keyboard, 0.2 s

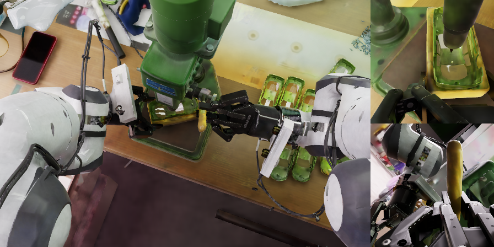R 39 833 288, -96 -24 11, 26 -77 58, 18. L -77 1025 345, 73 67 17, 22 0 -98, 74. Camera 1097, 0 96 29, 100 0 0

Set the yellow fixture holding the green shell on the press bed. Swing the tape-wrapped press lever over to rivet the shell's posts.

R> a4 f13 s8 i11 l5 x18 L> x40
